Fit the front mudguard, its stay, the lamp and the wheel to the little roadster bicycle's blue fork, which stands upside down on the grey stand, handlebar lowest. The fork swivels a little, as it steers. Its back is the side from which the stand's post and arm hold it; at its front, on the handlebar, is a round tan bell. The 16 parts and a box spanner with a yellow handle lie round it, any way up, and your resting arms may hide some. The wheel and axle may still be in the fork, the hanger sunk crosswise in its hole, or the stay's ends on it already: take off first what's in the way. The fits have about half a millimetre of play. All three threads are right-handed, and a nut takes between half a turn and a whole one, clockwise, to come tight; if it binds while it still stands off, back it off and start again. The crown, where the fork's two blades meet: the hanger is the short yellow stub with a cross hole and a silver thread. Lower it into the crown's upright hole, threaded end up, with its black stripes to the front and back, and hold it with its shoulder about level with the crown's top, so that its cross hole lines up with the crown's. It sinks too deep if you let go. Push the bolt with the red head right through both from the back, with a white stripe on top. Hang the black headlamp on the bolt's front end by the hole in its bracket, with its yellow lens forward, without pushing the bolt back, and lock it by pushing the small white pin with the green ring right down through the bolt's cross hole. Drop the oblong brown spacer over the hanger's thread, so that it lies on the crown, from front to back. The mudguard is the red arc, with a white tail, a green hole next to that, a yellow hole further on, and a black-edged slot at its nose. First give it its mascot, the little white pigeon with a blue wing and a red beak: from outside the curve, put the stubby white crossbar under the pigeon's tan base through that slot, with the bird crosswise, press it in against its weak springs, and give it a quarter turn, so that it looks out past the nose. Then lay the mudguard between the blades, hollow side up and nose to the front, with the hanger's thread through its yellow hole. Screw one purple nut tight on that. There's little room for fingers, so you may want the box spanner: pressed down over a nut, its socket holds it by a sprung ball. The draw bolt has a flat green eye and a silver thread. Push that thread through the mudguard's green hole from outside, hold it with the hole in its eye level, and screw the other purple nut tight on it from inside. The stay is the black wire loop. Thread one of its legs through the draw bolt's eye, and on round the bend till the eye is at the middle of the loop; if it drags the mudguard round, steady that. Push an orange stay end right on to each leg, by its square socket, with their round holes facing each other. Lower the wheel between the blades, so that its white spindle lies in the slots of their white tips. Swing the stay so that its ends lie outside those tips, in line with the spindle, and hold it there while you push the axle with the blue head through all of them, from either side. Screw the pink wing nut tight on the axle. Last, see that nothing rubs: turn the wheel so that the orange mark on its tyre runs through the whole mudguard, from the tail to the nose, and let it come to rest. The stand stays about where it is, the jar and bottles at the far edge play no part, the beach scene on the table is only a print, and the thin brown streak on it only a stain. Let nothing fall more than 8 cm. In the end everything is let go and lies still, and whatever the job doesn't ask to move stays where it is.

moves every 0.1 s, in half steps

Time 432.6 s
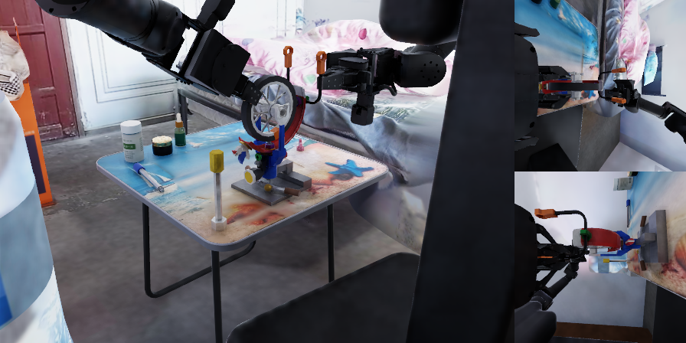C524 R536558494424502435565500424005e636502523 L498562479564557552564499423033e453495371

R497500496505502493496 L481488491501504504500
R497498496507502491496 L473488490501506506500
R497498496507500493496 L475488491501506504500
R497498496507500493496 L472500500503508508493
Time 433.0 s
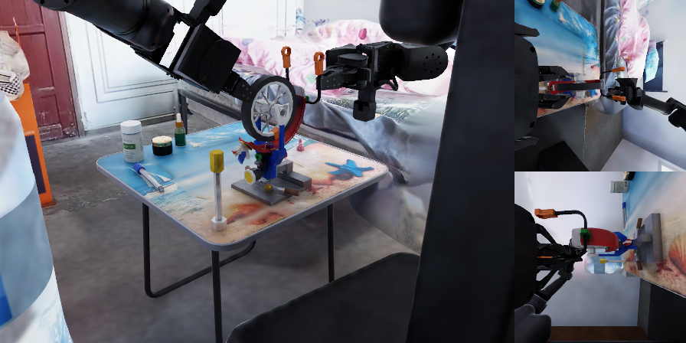C524 R535558493423509437564500423005e638499523 L495560476564558550560501420033e453493369

R497500496507500491496 L473512506502512514493
R497498494508500489496 L475518509502514516494
R497498496505500493496 L481514508502510512500
R499498496507500493496 L481514508503510510500
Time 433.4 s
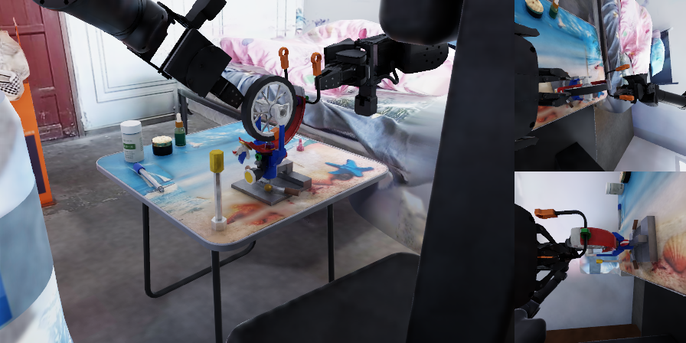C524 R534558492424516437563499423005e640495524 L490563477562564545553508416026e452493372

R497500496507500491496 L479516507502514512500
R497498496507500491496 L475520507502516516500
R499498496507500493496 L481514506500510512500
R499498496507500493496 L481514508501510510500
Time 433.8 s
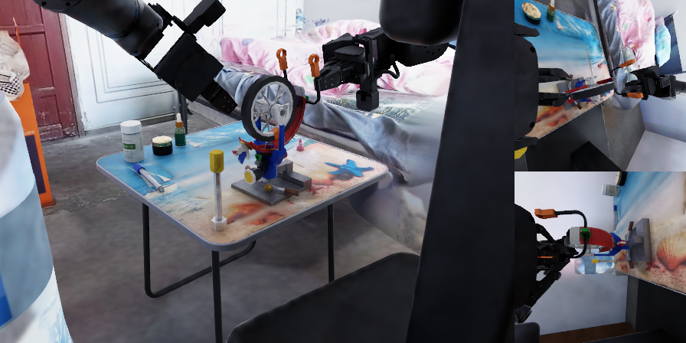C524 R534559492425525439563499422005e642492524 L486567478560569540542514411026e452494377

R497500496507500493496 L479516507502514514500
R497500496507498491496 L475520509504514517500
R496498497505498493496 L481514506503510510500
R496498497507500493496 L481514506501510510500
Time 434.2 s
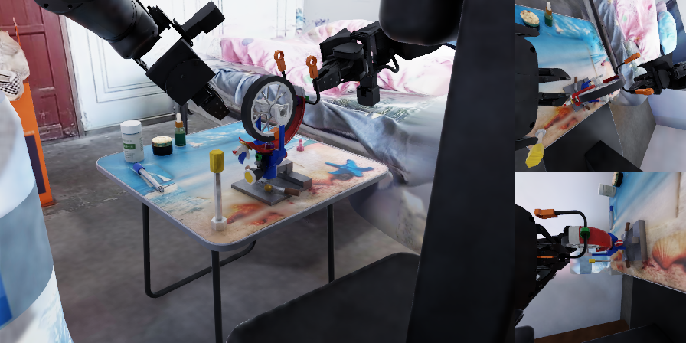C524 R533559491427532440563499423005e642490524 L483570480557574536533519407026e452495381

R497500496507500491496 L477516507502514514500
R497498496509500491496 L475518509502516516500
R496498497507500495496 L479514505500510512500
R496498497507500493496 L481514506501510510500
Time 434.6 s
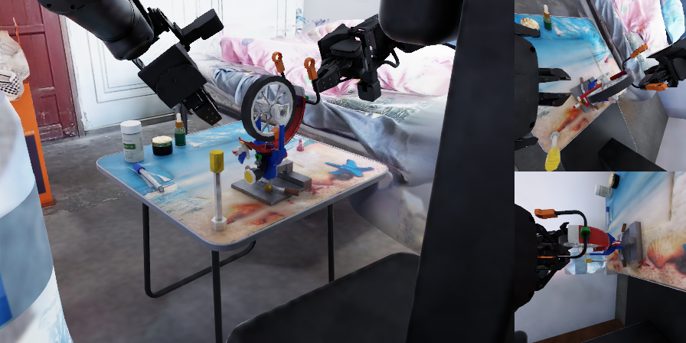C524 R533559490429539442563499422005e643488525 L479573481553579531522523405026e452495385

R496500497507500491496 L479518505502514512500
R494498497507500491496 L475520507502516516500
R496498499507500495496 L479514505500510512500
R496498497507500493496 L481512508503510510500
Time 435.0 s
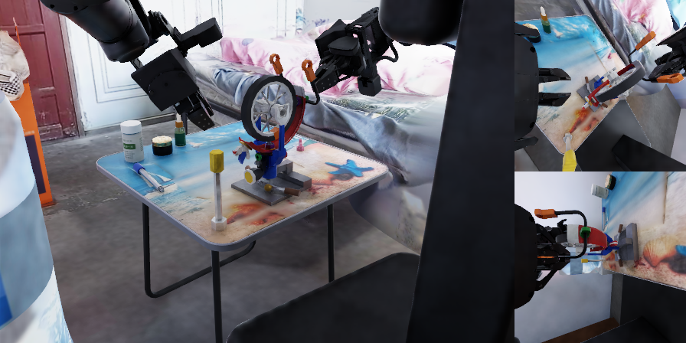C524 R532560490431546444563499422005e643486525 L475577482549583528510526404026e452496389

R496500497507500491496 L477516507502514514500
R494498497507500491496 L475520507502514516500e500492528
R494500499507500495496 L481514506500510512500
R494500499507500495496 L479514503500512512500
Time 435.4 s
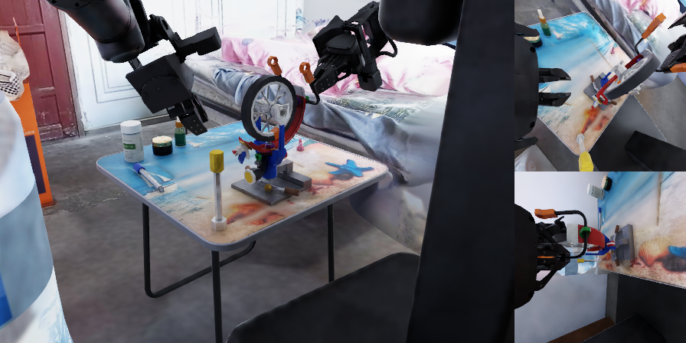C524 R532560489434552446563499422005e642485526 L472580483543587525500527404026e452495393

R494500499507500491496 L477516507502514514500
R494500497509498491496 L475518509502514514500
R494498497507498493496 L481514506501510510500
R494500497507500493496 L479514505502510512500
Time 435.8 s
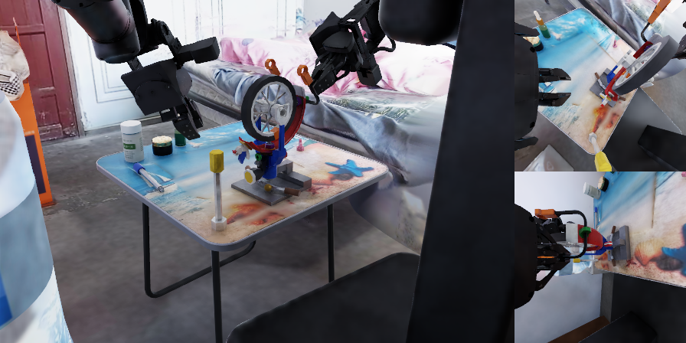C524 R531561489438559449563499422005e640484527 L467583484537590522487528405026e453496398

R494500497507500493496 L477516507502514514500
R494500497507500491496 L477518509502516514500
R494500497507500493496 L479512507502510512500
R494500497507498493496 L477514505502510512500
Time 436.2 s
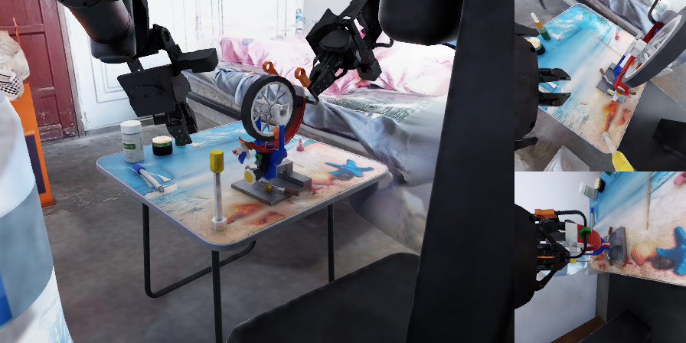C524 R531561488442565452563499422005e638484528 L464587486530593520476528407026e454496401

R496500497507500493496 L477516507502514514500
R494500497509500491496e485504506 L477518509502514514500
R496500497507500493496 L481512506501510510500
R494500499507500495496 L479512505500510512500
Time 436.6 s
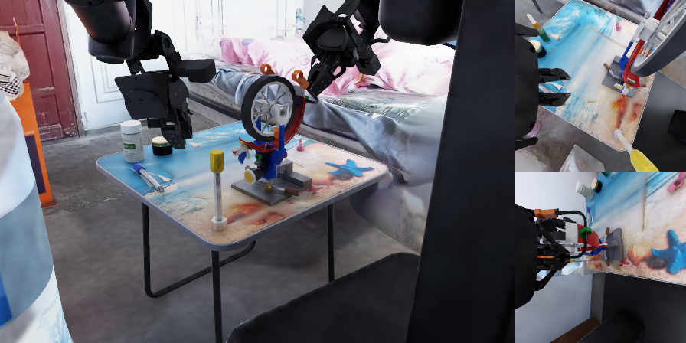C524 R530561488445570455563499422005e635484529 L460590487525595519466527410026e455496405

R496502497507500493496 L477516507502514514500
R494500497507498491496 L477518509502516514500
R494500497507498493496 L479514505500510512500
R494500499507500493496 L479512505502510512500
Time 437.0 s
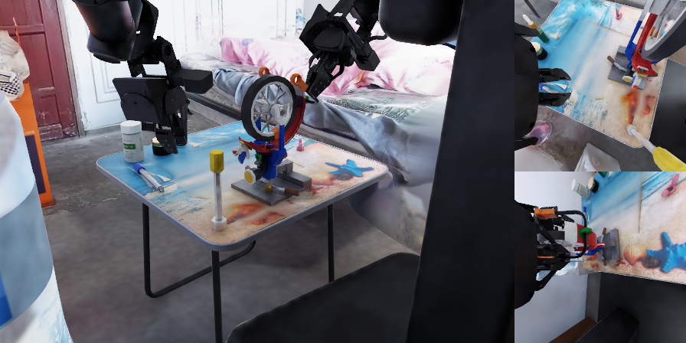C524 R530562488450576459563499422005e630484531 L456594488516597518454524414026e456496409

R494500497507500493496 L477514507502514514500
R494500497509500491496 L477516507502516514500
R496500497507500493496 L481512508502510512500
R494500499507498493496 L479514505500510512500
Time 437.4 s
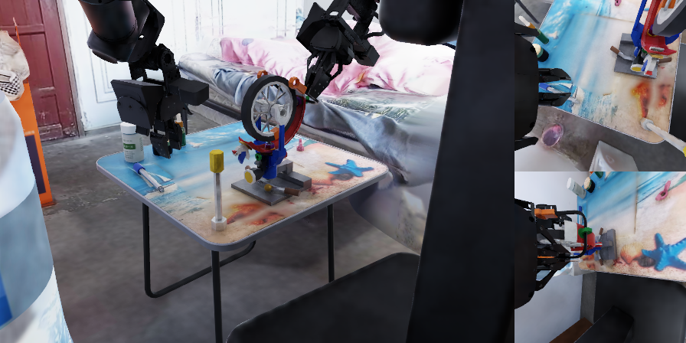C524 R530563487454580462563499422005e626484532 L452596489510598518445521419026e457496412

R494502499507498493496 L479516507502514514500
R494502499509500493496 L475516507502514514500
R494500499507500495496 L479512503500510512500
R494500499505498493496 L481512506501510510500
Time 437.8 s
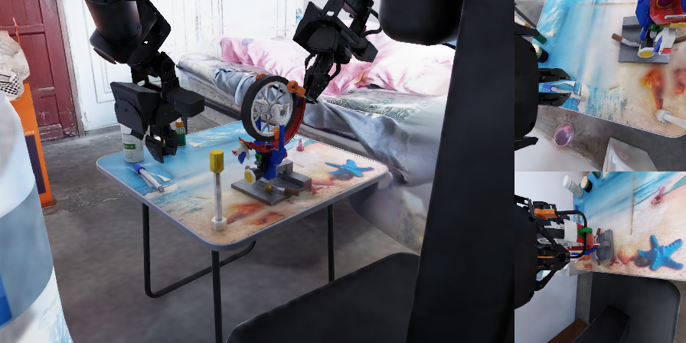C524 R529564487459585466563499422005e620484533 L448600490502598519435516425026e459496415

R494500499507500493496 L481512508502512512500
R494500501507500493496 L479512505502512512500
R496500499505500495496 L483512506503510510500
R494500501504500497496 L487510504501508508500
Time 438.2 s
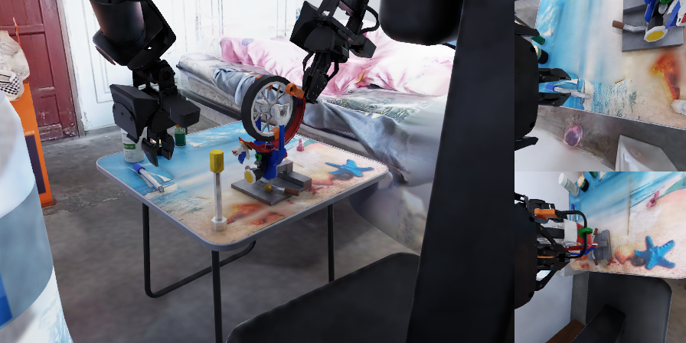C524 R529564487464588469563499422005e615483534 L445603492496598521429512431026e460497417

R496500499504500497496 L487508504501506508500e504494513
R496500499504500497496 L487508504501506508500
R496500499504500497496 L486506502501508508500
R494500501504500497496 L488506502501508508500
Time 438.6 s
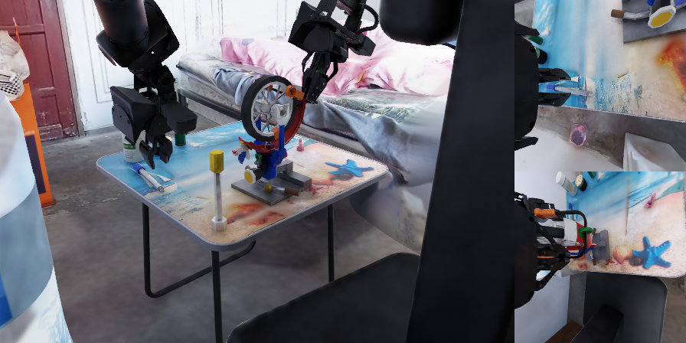C524 R529565486466590472563499422005e612483534 L443604492492597522425509434026e460496419

R494500501504500497496 L487506504501506506500
R496500501 L491506505499504506500
R496498499503498496496 L490504503499504506500
R498500502 L492506501501504504500
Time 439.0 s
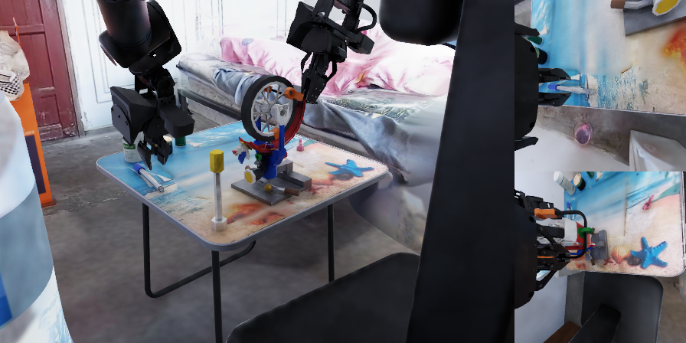C524 R529565486469591473563499422005e609483534 L441605493489597522422505438026e461496420

R496498501504500499496 L492506501501504504500
L496504499
R496498499 L496504499500502502500
R496500499502500498496 L494504501499504504500
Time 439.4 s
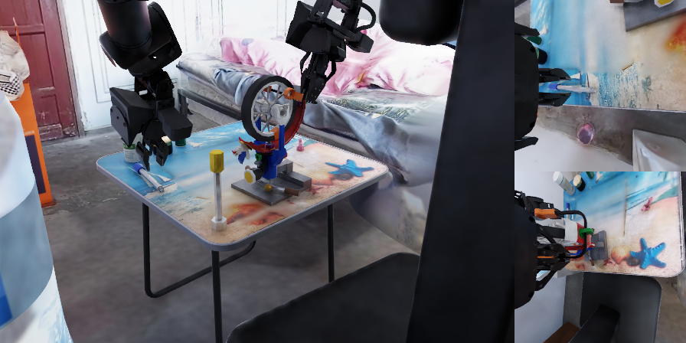C524 R528565486470592475563500422005e607483534 L440606493487596523421504439026e461497420

L494506501499504504500
R496500499502500498496 L494506501501504504500
R498500502503500496496 L492506501
L494506499499504504500
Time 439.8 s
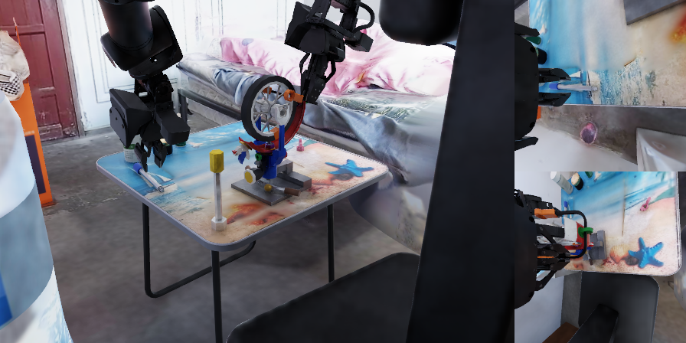C524 R528566486472593476563499422005e605484534 L439607494485596524419502442026e462497421

R496498501502500498496 L494506501499504506500
L494506501
R496498499 L498504500
hold
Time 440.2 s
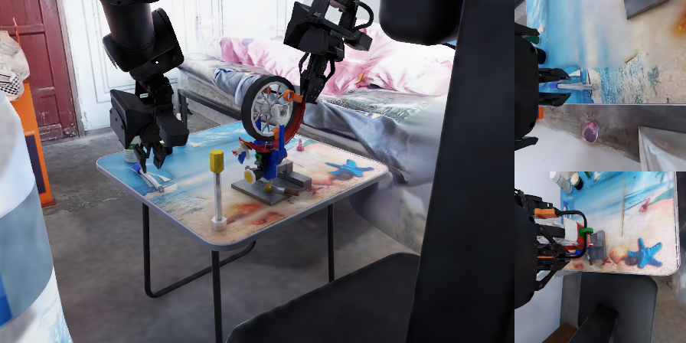C524 R528566486473593477563499422005e604484534 L438608494484596524418500443026e462498422

hold
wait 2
L498508502
L497512504
L496514503
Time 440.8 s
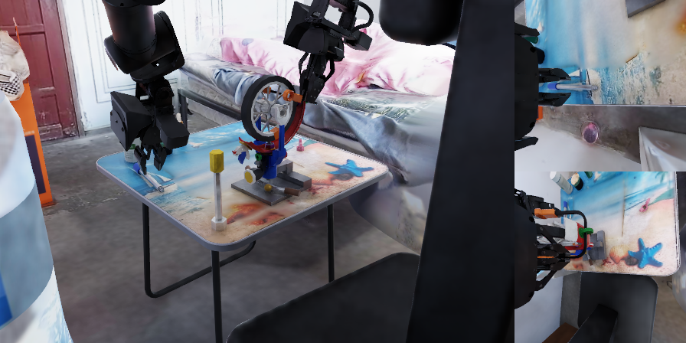C524 R528565486473593477563499422005e604484534 L438609495484596524418501443026e464499423

L494512501
L496512501
L498508502
L498506502
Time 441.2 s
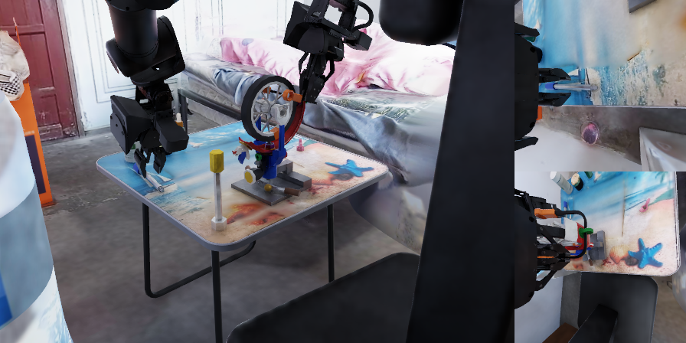C524 R528565486472593477563499422005e604483534 L438611495484596524418500443026e466500425

L496506499
L498508500
L498508502
L498508502
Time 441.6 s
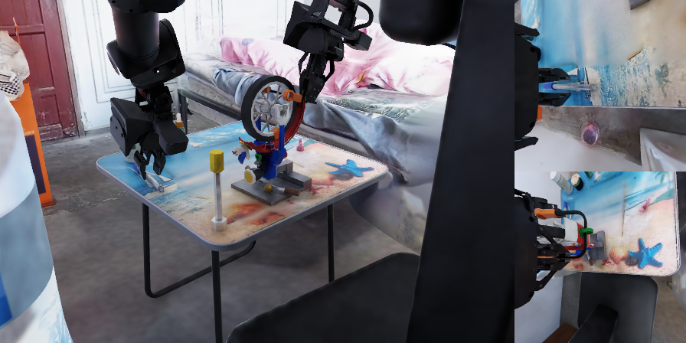C524 R528565486472593477563499422005e604483534 L437613496484596524418500443026e467501426

L498508502
L498508500
L498508502
L496506499
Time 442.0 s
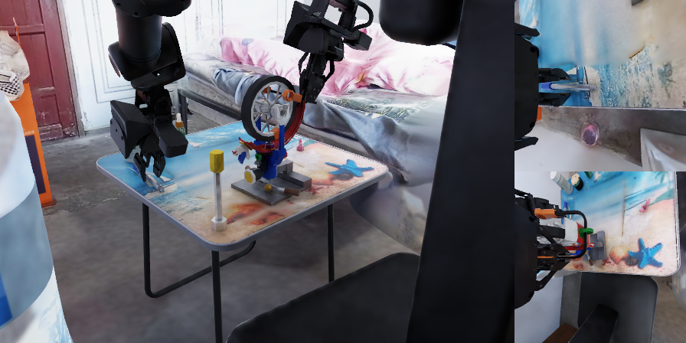C524 R528565486472593477563499422005e604483534 L437614496484596524418500443026e469503427

L498506500
L498506500
L500508502
L498506502
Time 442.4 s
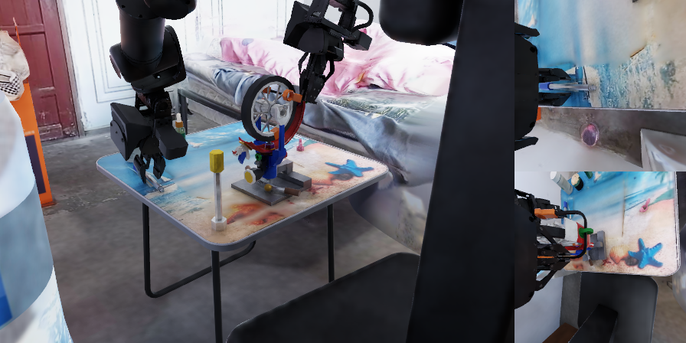C524 R528565486472593477563499422005e604483534 L437615496484596524418500443026e470504428

L498504500
hold
L500500500500502500474
L500500500500502500474
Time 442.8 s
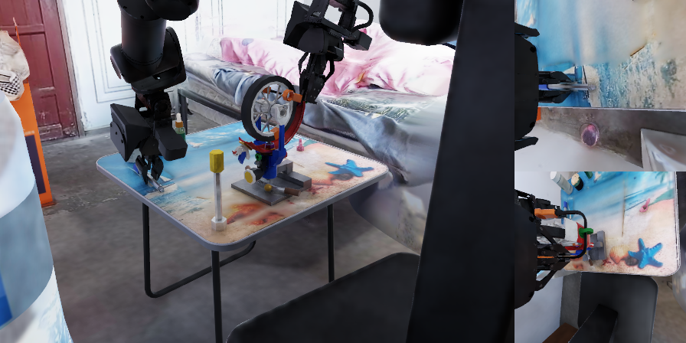C524 R528565486472593477563499422005e604483534 L437616496484596524418500443014e471504429

L500500500500500500483
L500498500500500500489
L500498500500500500489
L500500502500500500489
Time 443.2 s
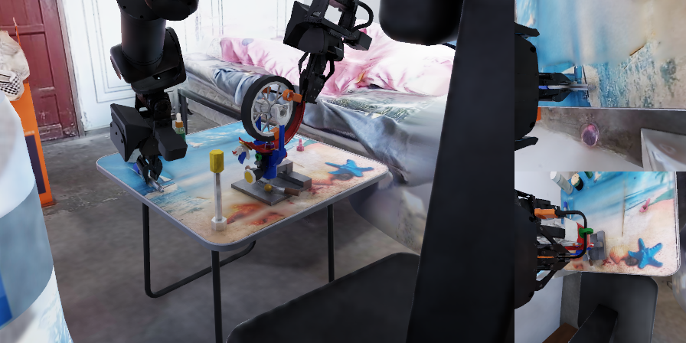C524 R528565486472593477563499422005e604483534 L437616496484596524418500443012e471504429

L500500502
hold
hold
hold
L498488500
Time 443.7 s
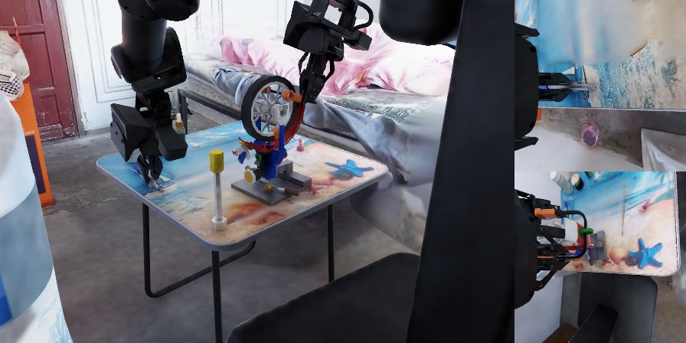C524 R528565486472593477563499422005e604483534 L437616496484596524418500443012e470504428

L498476500
L518464488502490500490
L539460477502480500490
L551474479503484496490
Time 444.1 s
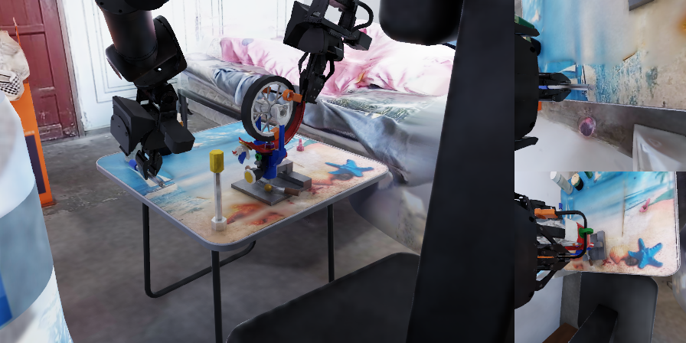C524 R528565486472593477563499422005e604483534 L439611491479596521424498436012e462500419

L547486492505490495490
L532494488503490496490
L529500482500490498490
L530498486500490498490
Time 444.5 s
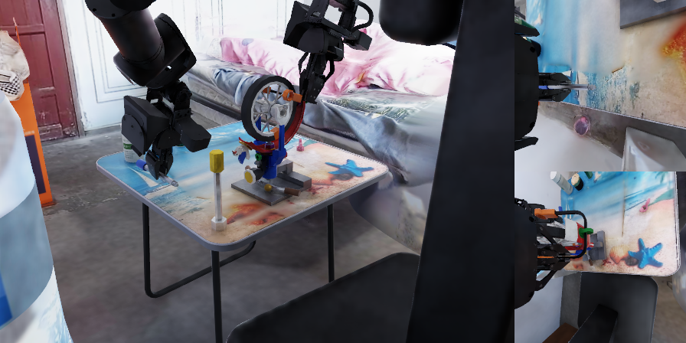C524 R528565486472593477563499422005e604483534 L444609488479596521428499431012e459499413

L530498486500488498490
L521498491502492498490
L522498489502494498490
L520496487500490500490e494494487
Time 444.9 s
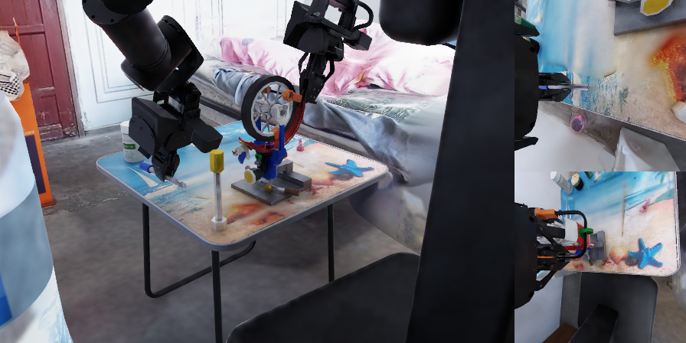C524 R528565486472593477563499422005e604483534 L448609485478596520433500426012e458500409

L526498483500488498490e494496487
L526498483500490500490
L525498481500488500490
L531498482500488498490
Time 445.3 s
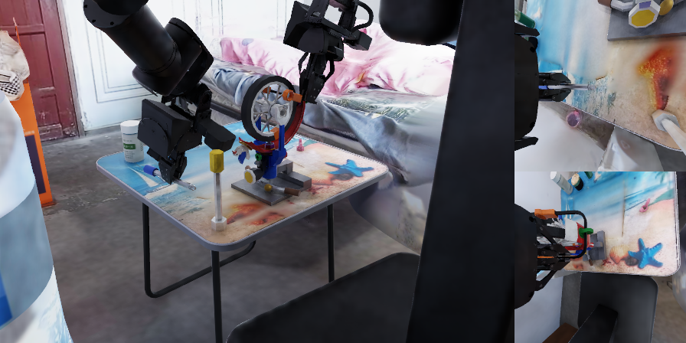C524 R528565486472593477563499422005e604483534 L453609481476596517441499420012e457500406

L522498489502492498490
L519500491502494498490
L520500487500492500490
L522502487500490500490
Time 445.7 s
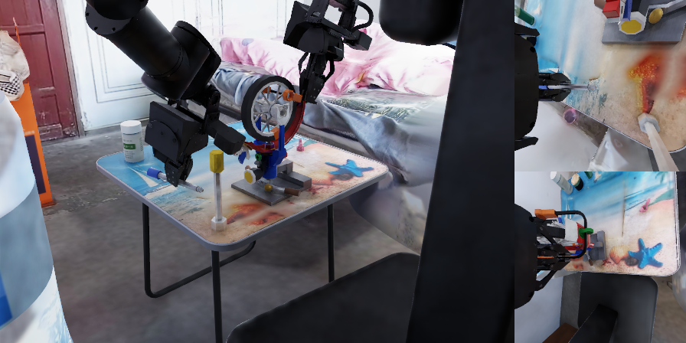C524 R528565486472593477563499422005e604483534 L456609478475595516445500416012e456502403

L522502489500492498490
L518502488500492498490
L515500490500492500490
L515500492500494498490
